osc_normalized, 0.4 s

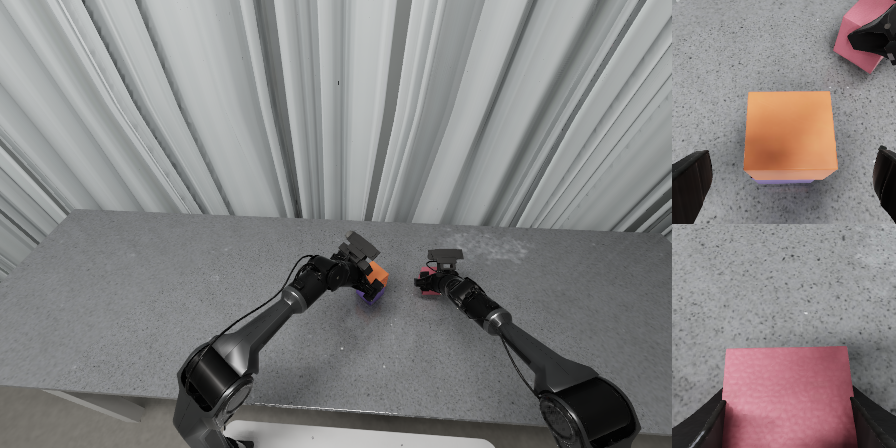R 440 -203 63, 68 3 -73, 5 -100 1, 54. L 384 7 145, 46 -50 -73, -73 -68 1, 98. Camera -52 62 780, 70 4 -71, 5 -100 0

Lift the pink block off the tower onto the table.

[0.001, -0.005, -0.085, 0.000, -0.006, 0.001, -0.61, 0.104, -0.102, -0.222, 0.009, 0.006, 0.011, -0.88]
